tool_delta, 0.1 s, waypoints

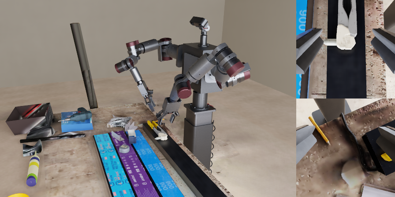R 39 747 1844, 44 89 -5, -9 -1 -100, 73. L 98 709 1543, -17 87 46, 94 0 34, 61. Camera 865, 0 34 94, 100 0 0

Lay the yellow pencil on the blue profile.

R486469545517503471502 L500500500500500501501
